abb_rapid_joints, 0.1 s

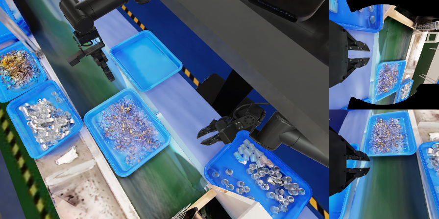R joints -43 -63 37 -66 -65 85 25, 385 -479 66, 3 32 -95, -8 -94 -32, 26. L joints -20 60 -74 -141 87 4 62, 281 73 92, 54 -28 -79, -9 -96 28, 26. Camera 529 103 866, -27 -29 -92, -74 68 0
T_ROB_R: MoveAbsJ [-42.5,-63.2,37.5,-65.9,-64.6,84.9,24.6], vmax, fine, tool0;
T_ROB_R: g_MoveTo 25.7;
T_ROB_L: MoveAbsJ [-20.1,60.3,-73.6,-141.0,86.8,4.3,62.5], vmax, fine, tool0;
T_ROB_L: g_MoveTo 25.9;

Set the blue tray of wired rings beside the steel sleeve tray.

T_ROB_R: MoveAbsJ [-50.6,-55.3,39.7,-59.3,-60.9,87.4,23.5], vmax, fine, tool0;
T_ROB_R: g_MoveTo 26.9;
T_ROB_L: MoveAbsJ [-24.9,48.9,-71.5,-132.1,89.5,7.9,65.1], vmax, fine, tool0;
T_ROB_L: g_MoveTo 26.9;
